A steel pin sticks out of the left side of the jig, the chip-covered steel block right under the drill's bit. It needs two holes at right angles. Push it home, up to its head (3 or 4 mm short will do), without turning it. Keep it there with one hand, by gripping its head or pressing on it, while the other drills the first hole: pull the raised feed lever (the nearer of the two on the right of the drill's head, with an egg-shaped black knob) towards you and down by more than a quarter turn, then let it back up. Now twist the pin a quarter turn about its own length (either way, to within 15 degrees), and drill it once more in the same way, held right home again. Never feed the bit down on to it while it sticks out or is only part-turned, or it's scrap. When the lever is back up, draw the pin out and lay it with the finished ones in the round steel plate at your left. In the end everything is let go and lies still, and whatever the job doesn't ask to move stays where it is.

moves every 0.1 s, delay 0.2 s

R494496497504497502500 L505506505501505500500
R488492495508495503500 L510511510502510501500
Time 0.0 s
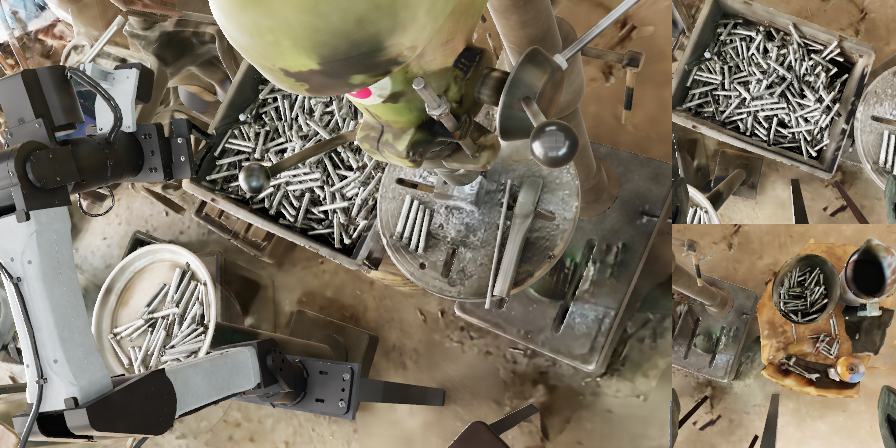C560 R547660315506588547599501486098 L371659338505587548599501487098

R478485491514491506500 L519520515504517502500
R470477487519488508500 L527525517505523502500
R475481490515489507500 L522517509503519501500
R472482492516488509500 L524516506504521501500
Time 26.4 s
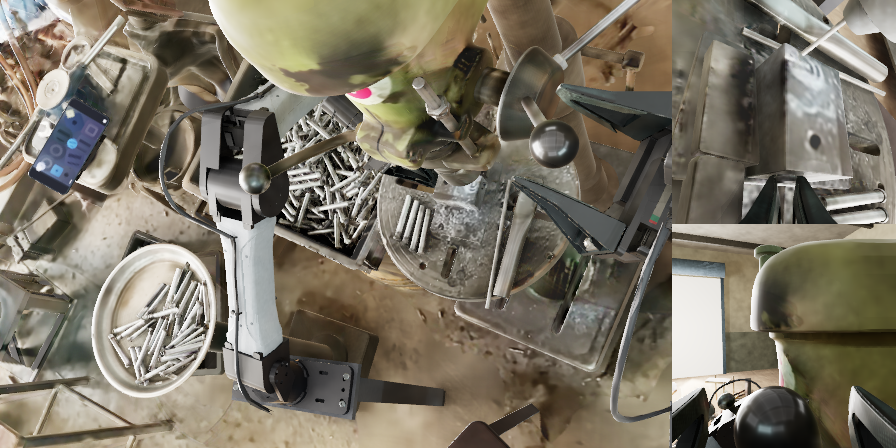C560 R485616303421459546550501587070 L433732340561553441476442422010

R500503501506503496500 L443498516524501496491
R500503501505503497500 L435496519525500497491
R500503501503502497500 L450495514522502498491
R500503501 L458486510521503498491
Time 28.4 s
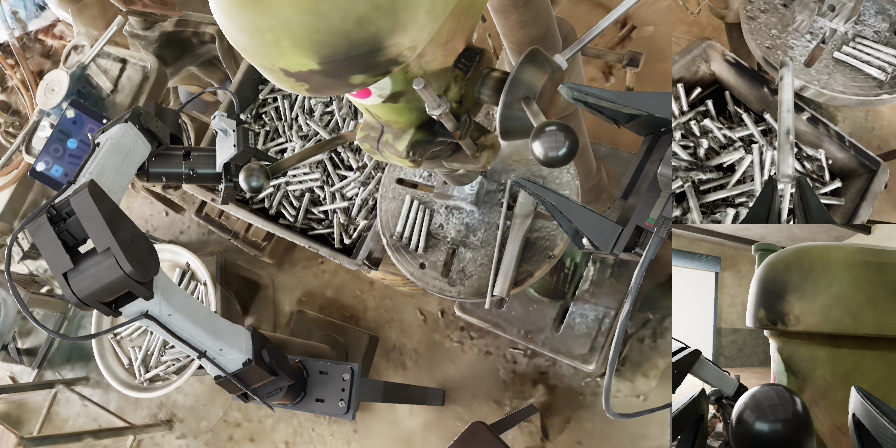C560 R485617303421460546553494585070 L376714347576565509519491402010

L453498477498484506491
L468499481497489505491
L469499479497490504491
L466499477497488504491
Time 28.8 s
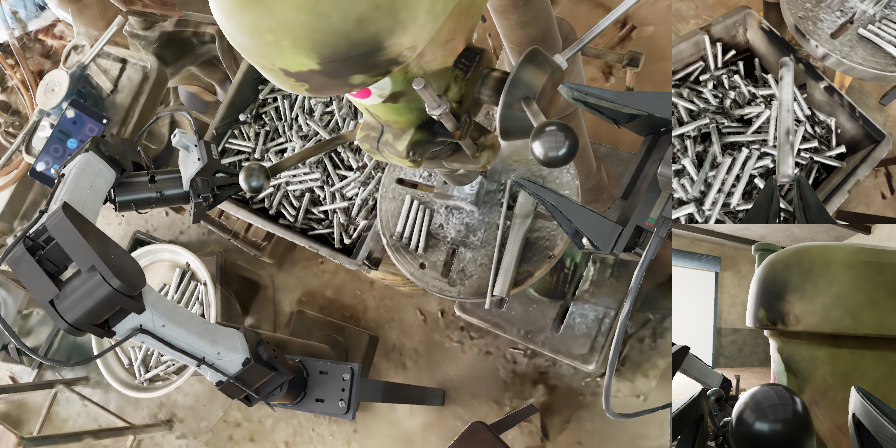C560 R485617303421460546553494585070 L363712344572566522535492407010

L457499474498486505491
L468499477498490505491
L469500477498491504491
L467500475498490504491
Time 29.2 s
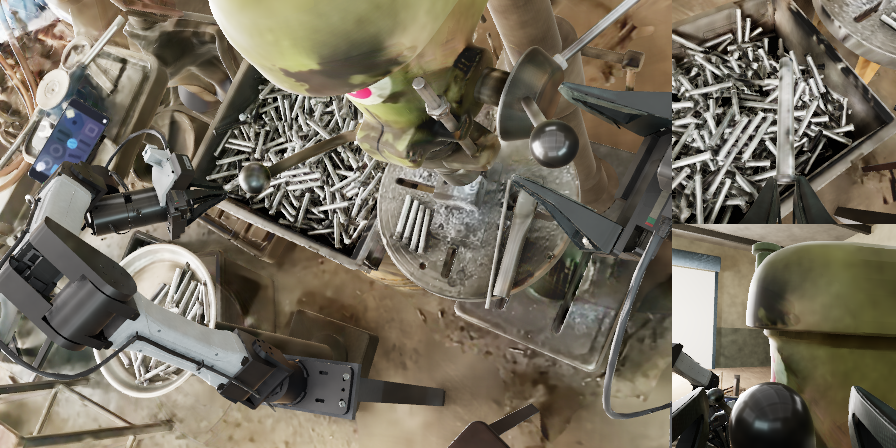C560 R485617303421460546553494585070 L350711340566567533550493414010

L459500473498487505491
L468500478498491505491
L468500478497492505491
L464499477498491505491
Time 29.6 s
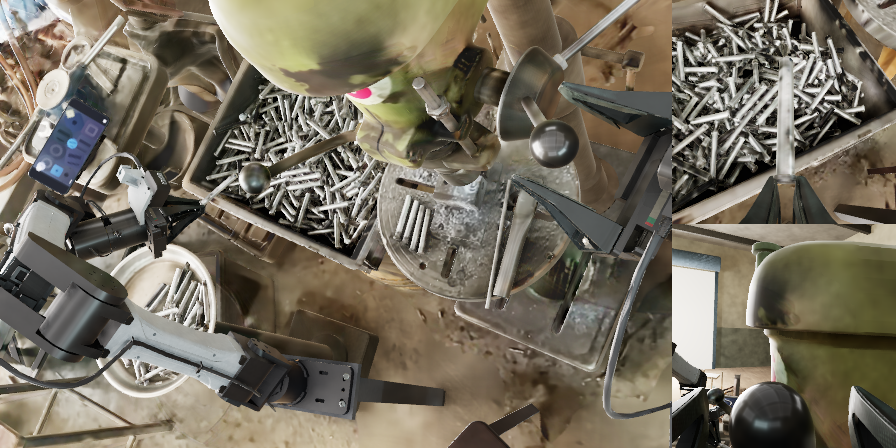C560 R485617303421460546553494585070 L340711335561567542561493421010

L456500474498488505491
L467503478497492504491
L468506478496493503491
L465508475496492502491
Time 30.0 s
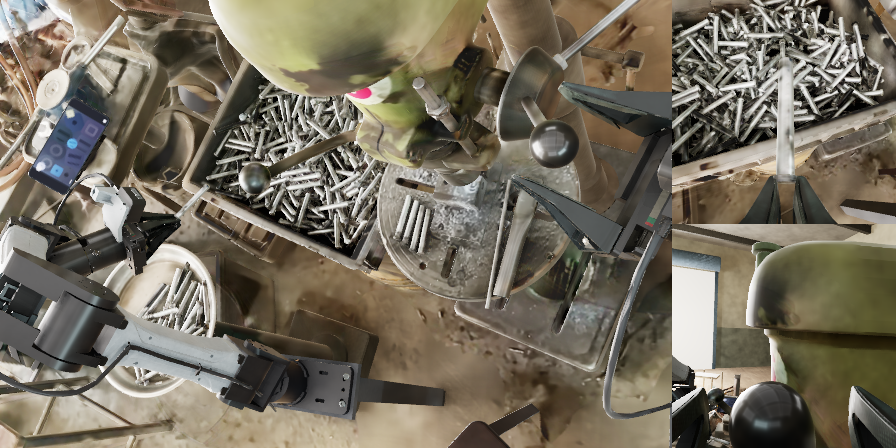C560 R485617303421460546553494585070 L329709330553568550571496429010

L458508471496489502491
L468508475496492502491
L470508475496493502491
L467509474496492502491
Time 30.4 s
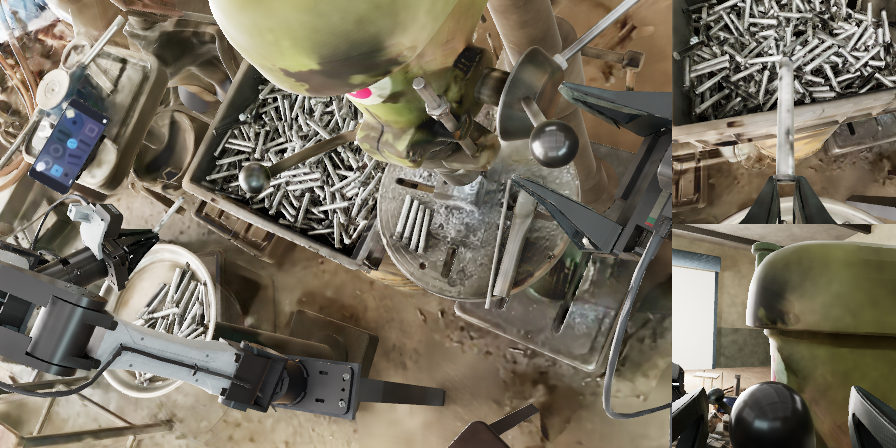C560 R485617303421460546553494585070 L318710325547569555578497438010

L460511469496490502491
L471510474496493501491
L472512473496493501491
L470513471496493501491
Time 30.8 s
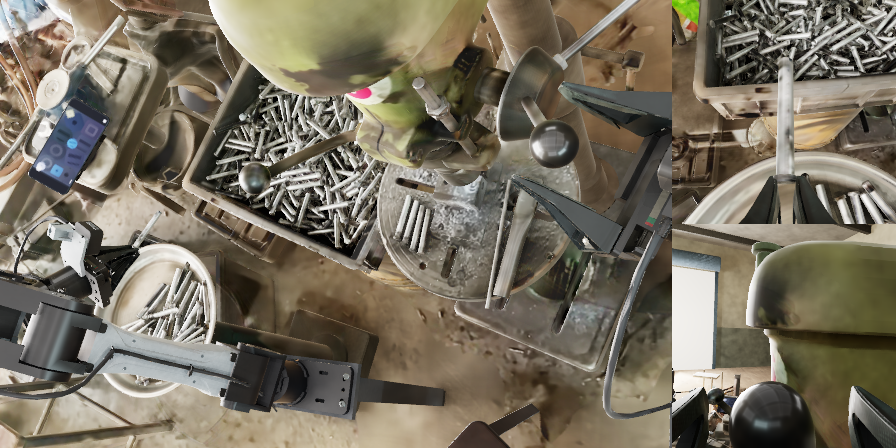C560 R485617303421460546553494585070 L308711320540570560584498446010

L463515466496491501491
L473513472496494500491
L476517472496494500491
L476521470496494501491
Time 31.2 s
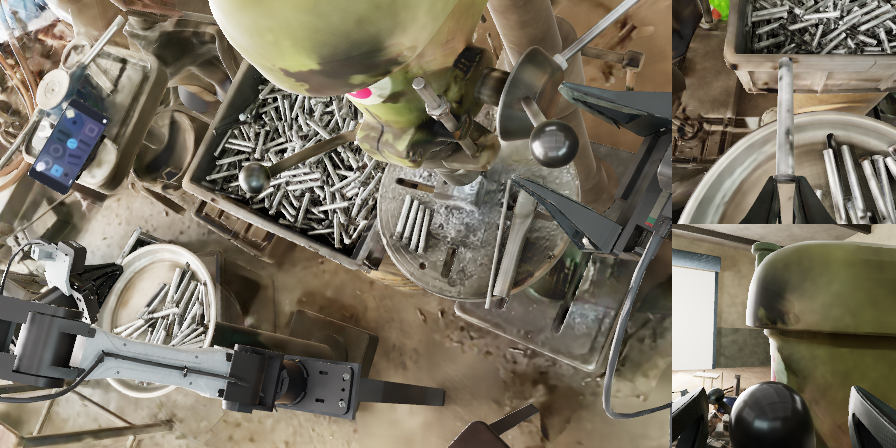C560 R485617303421460546553494585070 L298714314533570563589499454010

L470526465496492501491
L477522471496494501491
L484528474496495501491
L488535476497495501491
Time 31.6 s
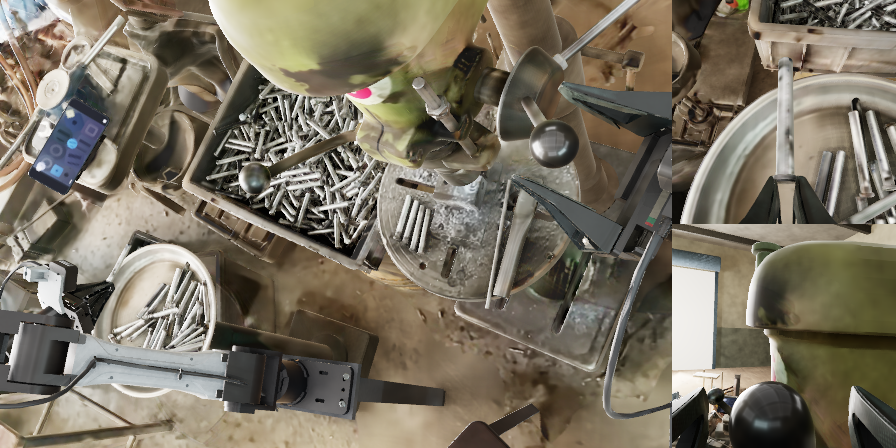C560 R485617303421460546553494585070 L290719308528570566592499461010

L489544473497494499491
L499537476496495496491
L505534482496497495491
L506531487497499497491
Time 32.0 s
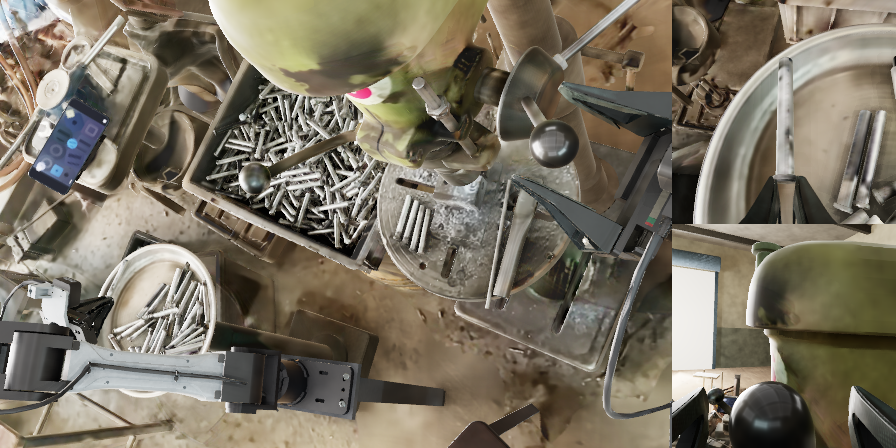C560 R485617303421460546553494585070 L283726304522571567594504466010

L506527488497499497514
L509521488497499495508
L507513488497499496505
L505511488497499497500
